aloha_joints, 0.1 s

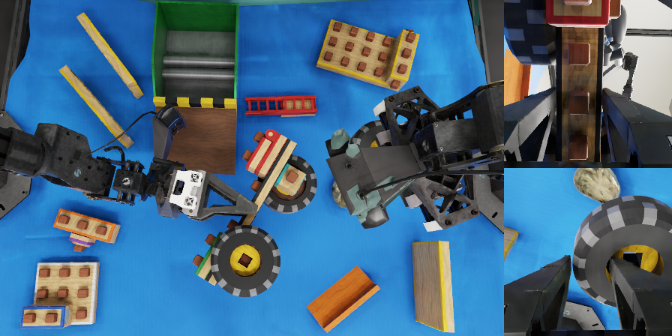R joints 6 -12 23 0 79 -15, -30 -182 191, 0 2 -100, 93 36 1, 24. L joints -7 16 51 2 -64 -91, -70 11 133, -16 -99 -5, -1 -5 100, 31. Camera -134 11 681, 21 -2 -98, 1 -100 2
[-0.130, 0.277, 0.885, 0.036, -1.116, -1.582, 0.51, 0.112, -0.215, 0.395, 0.003, 1.373, -0.262, 0.40]

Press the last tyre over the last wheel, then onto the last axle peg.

[-0.130, 0.248, 0.882, 0.036, -1.131, -1.586, 0.29, 0.127, -0.077, 0.171, -0.006, 1.442, -0.603, 0.19]
